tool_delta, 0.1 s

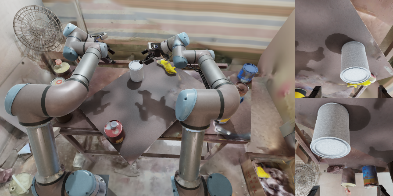R -22 781 859, -80 59 13, -16 1 -99, 87. L -192 785 859, 70 71 10, -15 1 99, 87. Camera 1061, 2 82 57, 100 -3 0

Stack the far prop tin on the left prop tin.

R521487497501500501501 L497509520500500500501
